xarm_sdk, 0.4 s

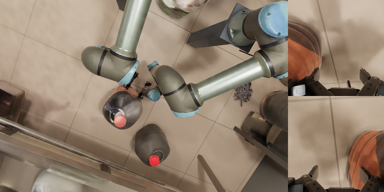R -535 -73 120, -14 20 -97, -98 12 17, 87. L -503 10 152, -13 -41 -90, 98 -18 -6, 87. Camera -314 85 1531, -18 -14 -97, 43 -90 5
right.set_servo_cartesian([-535.4, -72.8, 120.0, 170.1, 10.0, -98.8])
right.set_gripper_position(848)
left.set_servo_cartesian([-503.1, 10.0, 152.1, -176.2, 25.4, 81.0])
left.set_gripper_position(844)

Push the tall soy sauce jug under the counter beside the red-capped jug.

right.set_servo_cartesian([-542.0, -68.7, 131.3, 169.5, 10.0, -100.2])
right.set_gripper_position(850)
left.set_servo_cartesian([-515.3, 8.0, 160.0, -175.4, 25.2, 79.7])
left.set_gripper_position(845)
